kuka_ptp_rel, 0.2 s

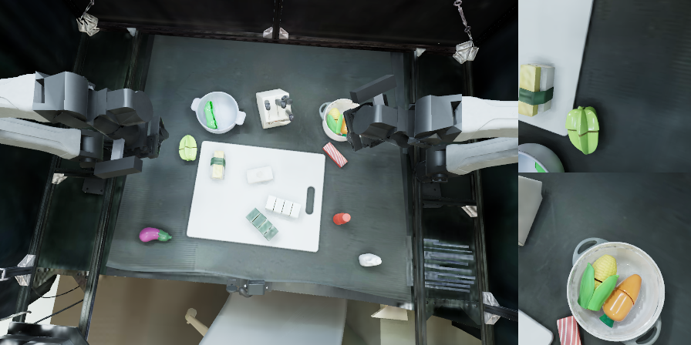R joints -10 67 50 -53 28 51, 71 -243 107, 50 24 -83, 47 -88 2, 57. L joints 12 57 51 -69 10 88, 35 274 132, -14 -27 -95, -14 96 -26, 57. Camera -199 12 827, 21 0 -98, 4 -100 1

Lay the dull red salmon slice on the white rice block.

R: PTP_REL {A1 8.91, A2 1.86, A3 -0.45, A4 -3.07, A5 1.85, A6 -1.35}
L: GRIP(56.8)
